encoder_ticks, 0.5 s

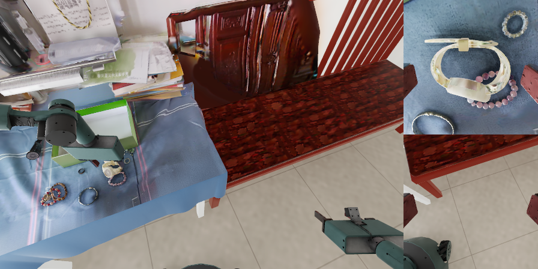R joints 68 -84 70 131 -19 -60 -158, 352 -408 30, 63 2 -77, 2 -100 -2, 86. L joints -19 55 32 -105 -89 61 -66, 521 323 44, 0 0 -100, -4 -100 0, 81. Base. Camera 210 0 653, 58 -1 -81, 0 -100 0
2822,1096,2839,3536,1833,1366,250,86,1830,2677,2417,856,1034,2743,1296,81,0,0,2048

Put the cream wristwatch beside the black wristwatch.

2822,1096,2839,3536,1833,1366,250,86,1840,2679,2423,862,1043,2734,1299,80,0,0,2048
